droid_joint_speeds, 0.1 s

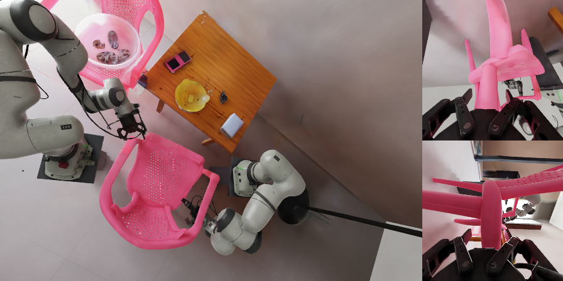R joints 144 85 14 -98 -88 76 90, -212 -125 -163, 57 82 2, -5 1 100, 85. L joints 25 61 -39 -148 -14 150 -18, 85 192 -65, -74 -49 -45, 45 -87 21, 85. Camera -58 155 1125, 18 -31 -93, 12 -93 34

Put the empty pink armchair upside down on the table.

[0.01, 0.02, -0.03, 0.02, 0.00, 0.02, 0.00, 0.50, -0.03, 0.01, 0.00, 0.00, -0.02, 0.01, -0.02, 0.50]
